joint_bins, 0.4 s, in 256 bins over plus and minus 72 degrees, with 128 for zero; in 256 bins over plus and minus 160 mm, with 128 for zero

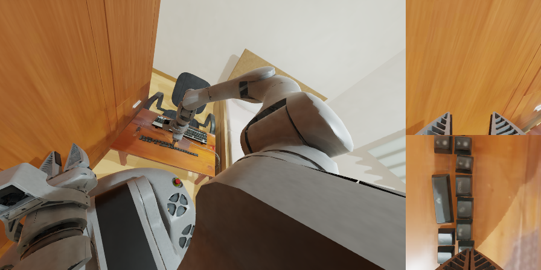R joints 54 -62 -143 -109 79 -49 -5, 410 -371 31, 10 -10 -99, 75 -65 14, 0. L joints 122 -3 40 -155 15 14 18, 341 67 286, 93 -2 -36, 10 -95 30, 35. Base. Head -43 54. Camera 43 -22 687, 37 -64 -67, -56 -73 39

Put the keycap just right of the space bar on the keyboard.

126 129 128 130 128 130 128 0 128 128 128 128 128 128 128 76 128 128 128 128 128
